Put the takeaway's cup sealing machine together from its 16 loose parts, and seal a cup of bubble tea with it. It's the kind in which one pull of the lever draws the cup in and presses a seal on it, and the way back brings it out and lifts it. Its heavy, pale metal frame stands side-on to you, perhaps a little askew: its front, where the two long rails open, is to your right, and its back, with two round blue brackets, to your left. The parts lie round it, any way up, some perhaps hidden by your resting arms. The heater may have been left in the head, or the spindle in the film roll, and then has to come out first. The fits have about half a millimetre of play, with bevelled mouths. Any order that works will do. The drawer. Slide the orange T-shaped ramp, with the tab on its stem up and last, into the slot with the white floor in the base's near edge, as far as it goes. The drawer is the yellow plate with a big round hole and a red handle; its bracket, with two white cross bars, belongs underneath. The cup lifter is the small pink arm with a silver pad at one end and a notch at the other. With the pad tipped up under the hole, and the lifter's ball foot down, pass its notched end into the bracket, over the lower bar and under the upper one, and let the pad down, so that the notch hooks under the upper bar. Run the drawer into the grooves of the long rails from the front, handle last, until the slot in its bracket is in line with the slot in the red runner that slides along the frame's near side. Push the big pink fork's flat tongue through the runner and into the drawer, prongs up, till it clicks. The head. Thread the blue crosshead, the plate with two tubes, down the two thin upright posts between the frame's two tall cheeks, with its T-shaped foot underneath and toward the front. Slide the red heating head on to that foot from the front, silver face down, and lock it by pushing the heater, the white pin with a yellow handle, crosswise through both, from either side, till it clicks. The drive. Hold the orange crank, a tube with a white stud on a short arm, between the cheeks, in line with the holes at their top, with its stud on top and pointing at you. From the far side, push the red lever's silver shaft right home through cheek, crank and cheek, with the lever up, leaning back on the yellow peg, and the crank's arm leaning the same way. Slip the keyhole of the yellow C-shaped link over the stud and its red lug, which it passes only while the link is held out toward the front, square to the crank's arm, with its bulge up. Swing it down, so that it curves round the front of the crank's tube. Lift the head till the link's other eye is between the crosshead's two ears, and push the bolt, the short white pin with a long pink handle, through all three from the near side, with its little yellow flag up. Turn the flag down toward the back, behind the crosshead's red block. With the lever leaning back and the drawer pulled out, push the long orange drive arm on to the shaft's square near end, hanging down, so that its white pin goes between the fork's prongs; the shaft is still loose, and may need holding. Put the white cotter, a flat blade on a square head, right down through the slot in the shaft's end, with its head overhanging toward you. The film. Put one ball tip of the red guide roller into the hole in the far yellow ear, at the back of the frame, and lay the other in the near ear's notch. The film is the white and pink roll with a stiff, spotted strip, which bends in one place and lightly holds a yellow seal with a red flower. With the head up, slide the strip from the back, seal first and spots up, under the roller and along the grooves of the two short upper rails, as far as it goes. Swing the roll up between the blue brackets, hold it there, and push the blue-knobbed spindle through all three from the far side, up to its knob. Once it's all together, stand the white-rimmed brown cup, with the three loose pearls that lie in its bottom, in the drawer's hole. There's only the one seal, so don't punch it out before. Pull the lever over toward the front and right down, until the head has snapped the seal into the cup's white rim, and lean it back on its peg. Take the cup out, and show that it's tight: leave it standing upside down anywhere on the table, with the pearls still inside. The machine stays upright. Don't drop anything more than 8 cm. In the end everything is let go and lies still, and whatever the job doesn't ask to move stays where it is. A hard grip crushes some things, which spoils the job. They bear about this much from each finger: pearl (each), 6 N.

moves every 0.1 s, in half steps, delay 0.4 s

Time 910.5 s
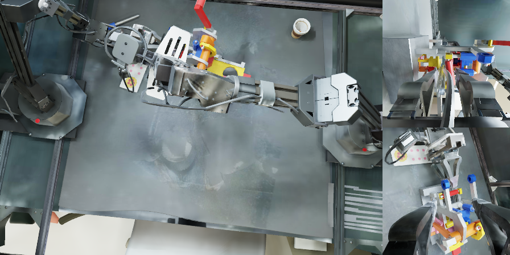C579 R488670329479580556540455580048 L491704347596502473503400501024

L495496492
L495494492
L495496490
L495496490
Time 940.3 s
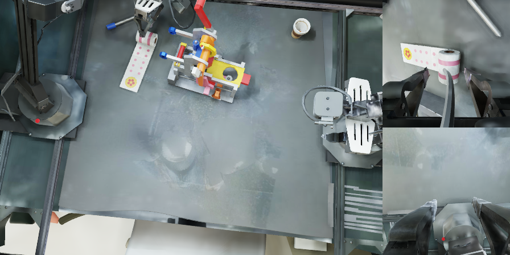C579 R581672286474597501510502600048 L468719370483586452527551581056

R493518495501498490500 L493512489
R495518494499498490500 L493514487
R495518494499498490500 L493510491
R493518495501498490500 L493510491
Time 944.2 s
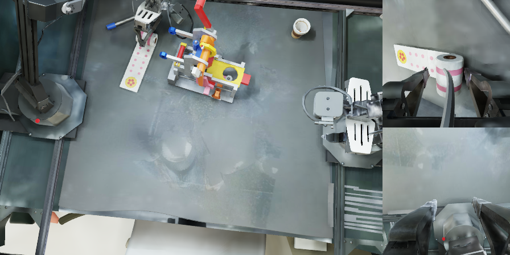C579 R581672285474597500509502600048 L467726366483586451527551581056

R493518495499498490500 L498500496498500500462
R495518494499498490500 L496500496498500500462
R495518494501498490500 L498500496498500500462
R493518495501498490500
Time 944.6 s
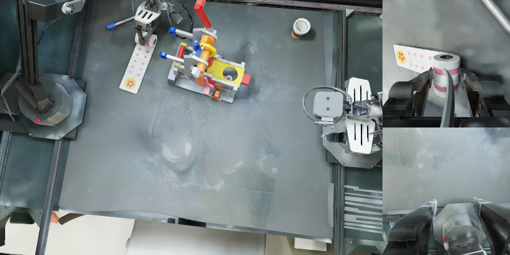C579 R581672286474597501510502600048 L467726366483586451527552581039

R493518495501498490500
R493518495499498490500
R493518495499498490500 L498500496
R493518495501498490500
R493520495501498488500 L496500496
R493518495501498490500 L498500498
R495518494501498490500
R496518496501498490500
R495518494499498488500
R493520495499498488500
R493518495501498490500
R493518495501498490500
R493518495501498490500 L496502498
R495518494501498490500
R493518495499498490500
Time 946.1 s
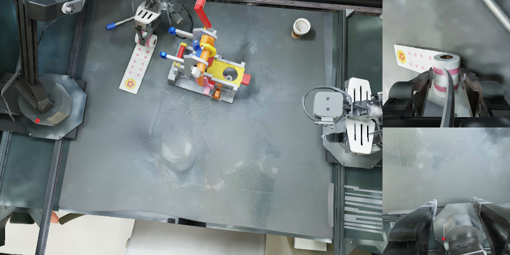C579 R581672286474597500509502600048 L467726365483585450527552581039

R495518494499498488500
R493518495501498490500
R495518494501498490500
R493518495501498490500
R494518497501498490500
R493518495499498490500
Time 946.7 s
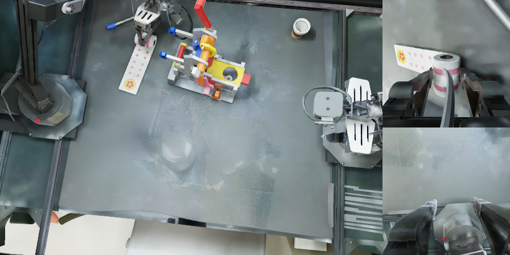C579 R581672285474597500510502600048 L466726365483585450527553580039

R493518495499498490500
R495518494501498490500
R493518495501498490500
R493520495501498488500
R495518494499498490500
R493518495499498490500
R493518495501498490500 L500480500
R493518495501498490500 L500462500
R495518494501496490500 L496452498500490502490
R493518495499498490500 L494452501502478500490
R493518495499498490500 L488462501502466500490
R493518495499498490500 L478476498500458500490
R493518495501498490500 L474484499500454500490
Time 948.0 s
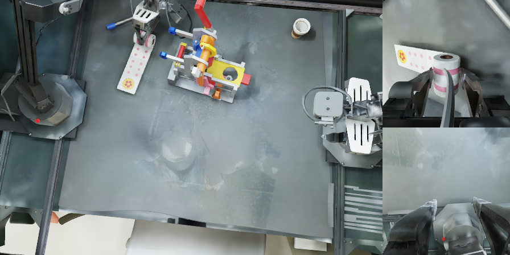C579 R581672286474597500510502600048 L466721364483585450526553581039

R494518497501498490500 L474486497500454500490
R493518495501498490500 L472488497498454500490
R493518495501498490500 L472486497498454500490
R496518496501498490500 L472488497498454500490
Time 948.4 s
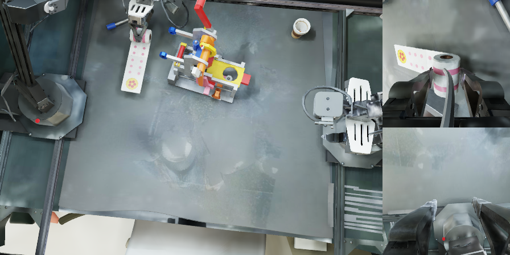C579 R581672285474597500509502600048 L463715364495586448508552585039

R495518494499498490500 L472488497500454500490
R493518495499498490500 L472490497498454502490
R493518495501498490500 L472488497498454502490
R493518495501498490500 L472490497498454500490
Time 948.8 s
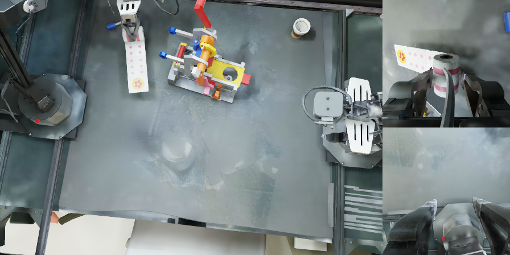C579 R581672286474597501509502600048 L458712363508585449484552584039

R495518494501498490500 L474490497498454500490
R493518495499498490500 L476490496498454500490
R495518494499498490500 L478490496498454500490
R493520495501498488500 L479490494498454500490
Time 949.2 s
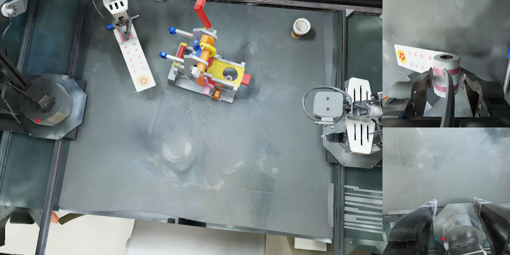C579 R581672286474597501509502600048 L453709362521586453462551577039

R493518495501498490500 L479492496498454502490
R495518494501498490500 L483492494496454502490
R495518494499498490500 L485494493496454500490
R493518495499498490500 L489494493498456500490
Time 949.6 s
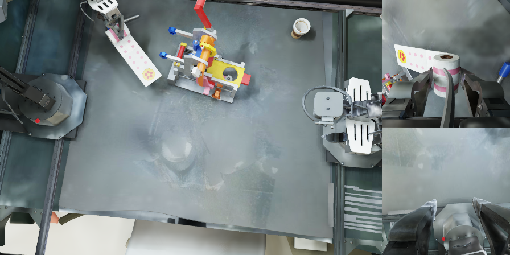C579 R581672285474597500509502600048 L449706361533586461443551564039

R493518495501498490500 L491492495498454500490
R493518495501498490500 L497492492496454500490
R493518495501498490500 L501494492496454500490
R493518495499498490500 L501500494496472500490
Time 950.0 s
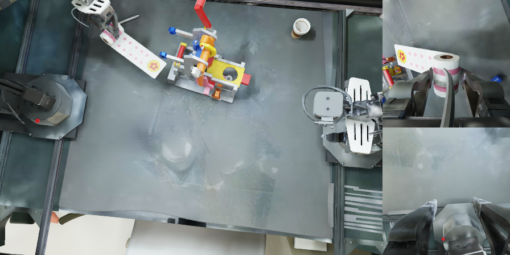C579 R581672285474597500509502600048 L446703359542586472427551546039

R495518494499498490500 L502506500496488500490
R495518494501498488500 L500510502496496502490
R493520495501498488500 L502510502
R496518496501498490500 L502512502
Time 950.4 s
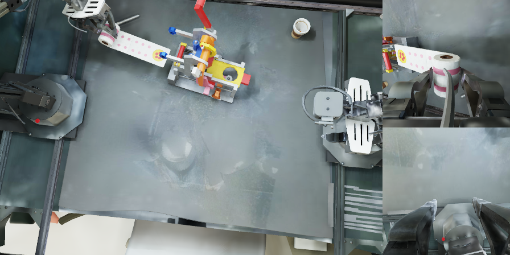C579 R581672286474597501510502600048 L445701358548586484418551527039

R493518495501498490500 L500512502
R495518494501498490500 L500512500
R493518495499498490500 L500512500
R493518495499498490500 L502510502
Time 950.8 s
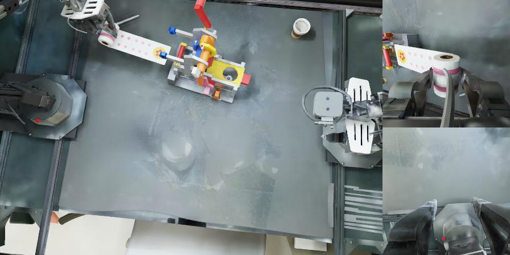C579 R581672285474597500509502600048 L445701358548586484418551526039

R493518495501498490500 L502510502
R493516495501498490500 L502512502
R493516495499498490500 L502510502
R493518495499498490500 L502510502
R494518497501498490500 L502510502
R493518495501498490500 L502512502
R493518495501498490500 L502512502
R493518495501498490500 L502510502
R495518494501498490500 L502512502
R495518494499498490500 L502510502
R495518494499498490500 L502510502
R493518495501498490500 L502510502
R493518495501498490500 L502512502
R493518495499496490500 L502510502
R495518494501496490500 L502512502
R493518495501498490500 L502510502
R493518495499498490500 L502510502
R495518494499498490500 L502510502
R493518495501498490500 L506510503496494498490
R494520497501498488500 L513510505497490494490
R493518495501498490500 L511510505498492496490
R493518495499498490500 L506512503
R495518494499498490500 L502512502
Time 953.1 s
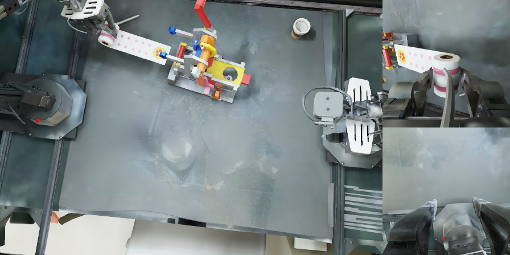C579 R581672285474597500509502600048 L446701358549586485418551525039

R495518494501498490500 L502510502
R493518495501498490500 L502510502
R494520497501498488500 L502510502
R494518497501498490500 L502510502
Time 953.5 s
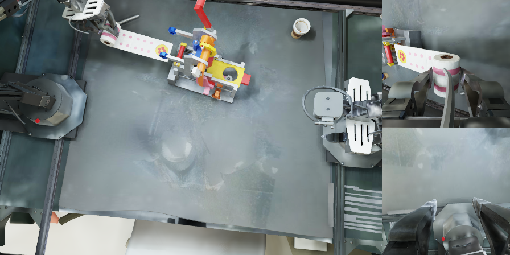C579 R581672285474597500509502600048 L447701358551585487418553524039

R493518495499498490500 L502510502
R495518494499498490500 L502510502
R493518495501498490500 L502510502
R493520495501498488500 L502510502
R493520495501498488500 L502510502
R493518495499498490500 L502510500
R496518496499498490500 L502510500
R496518496501498490500 L502510500
R494518497501498490500 L502510502
R494518497501498490500 L502510500
R494518497501498490500 L502510500
R495518494501498490500 L502510500
R493518495501498490500 L502510500
R494518497499498490500 L502510500
R493518495499498490500 L502510500
R493518495501498490500 L502510500
R494518497501500490500 L502510500
R495518494501498490500 L502510500
R493516495499498490500 L506512499
R494516497499500490500 L510512499
R493518495501498490500 L514514497494498503490
R495518494501498490500 L514514495492498503490
R495518494501498490500 L514514497494500503490
R494518497499500490500 L514514497494500503490
R494518497499498490500 L516514498
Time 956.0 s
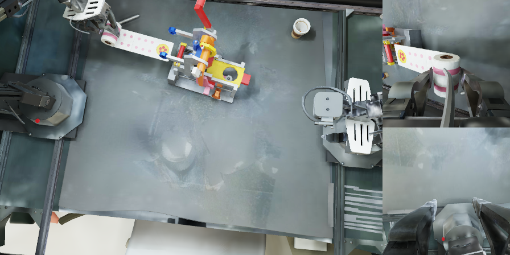C579 R581672285474597500509502600048 L448701358551585487418553523039

R494518497501498490500 L516514498
R493518495501498490500 L512510501
R493518495501498490500 L508510501
R493518495499498490500 L504508504
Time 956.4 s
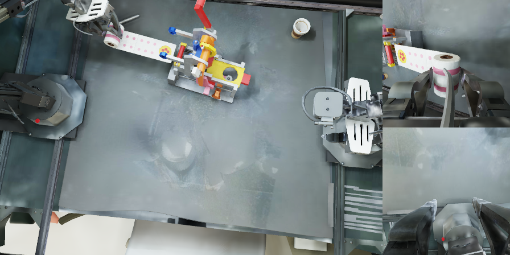C579 R581672285474597500509502600048 L450702357551585486418553522039

R493518495499500490500 L504508502
R495516494499500490500 L504508504
R493518495501498490500 L504508502
R494518497501498490500 L504508502
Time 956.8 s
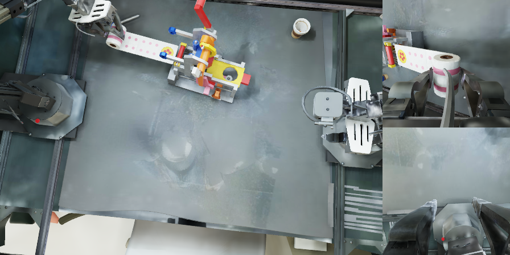C579 R581672285474597500509502600048 L450702357551585486418553522039

R495518494501498488500 L504508502
R495518494499500488500 L504508504
R495518494499500490500 L504508502
R494518497501498490500 L504506504
R493518495501498490500 L502504504
R493516495499498490500 L502504504
R493518495499498490500 L502504504
R494518497501500490500 L502504504
R494518497501498490500 L502504504
R493518495501498490500 L502504504
R494518497499498490500 L502502504
R493516495499498490500 L502500504
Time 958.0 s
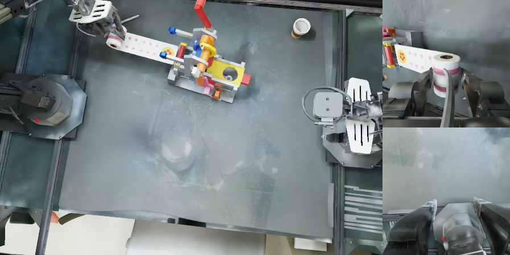C579 R581672285474597500509502600048 L451703357550585485418553521039

R495518494501500490500 L502502504
R494518497501500490500 L502502504
R494518497501498490500
R493516495499498490500 L502502504
R493516495499498490500 L502500504
R493518495501498490500 L502500504
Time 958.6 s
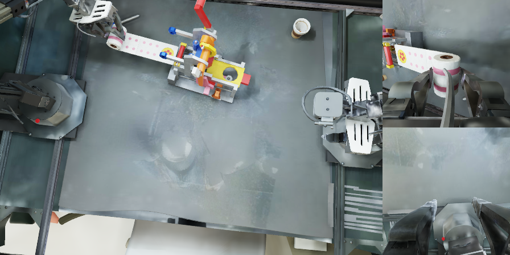C579 R581672286474597500509502600048 L451703357550585485418553521039

R494518497501498490500
R493516495501498490500 L502500504
R496518496501498490500 L503498506
R493518495499498490500 L505496508500502500490
R493518495499498490500 L503496508502502500490
R494518497501498490500 L503496508502504500490
R494518497501498490500 L503498506
R495518494501498490500 L500498504
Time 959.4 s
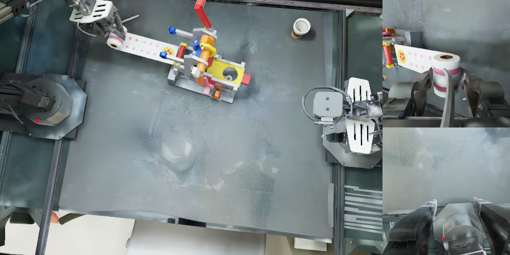C579 R581672286474597500509502600048 L451703357550585485418553521039

R495518494501498490500
R493518495499498490500
R493518495499498490500
R494518497501498490500
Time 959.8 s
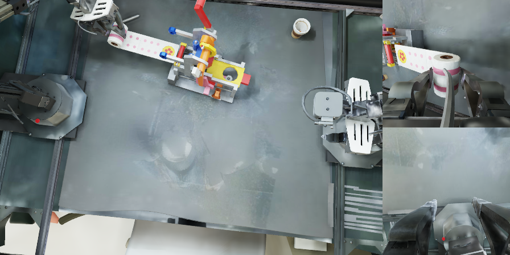C579 R581672285474597500509502600048 L451702358550585485418553522039

R493518495501498490500
R493518495501498490500
R495518494501498490500
R493516495499498490500
R493518495499498490500
R494518497501498490500
